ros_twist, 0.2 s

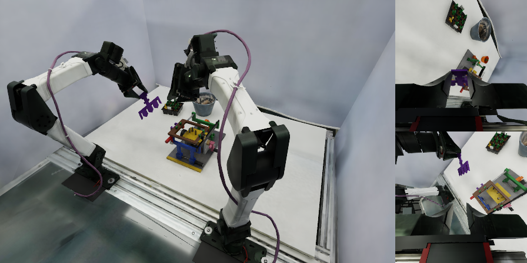R 216 21 344, 26 82 -51, 71 -52 -48, 35. L 309 268 254, 71 -7 -70, 50 -65 57, 42. Camera -290 -340 692, 68 37 -63, 47 -88 -1

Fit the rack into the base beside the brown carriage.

right_twist: {linear: {x: 0.004, y: 0.001, z: 0.002}, angular: {x: 0.01, y: 0.00, z: -0.03}}
right_gripper: {position: 0.036}
left_twist: {linear: {x: 0.005, y: -0.101, z: 0.057}, angular: {x: 0.01, y: -0.19, z: -0.38}}
left_gripper: {position: 0.000}
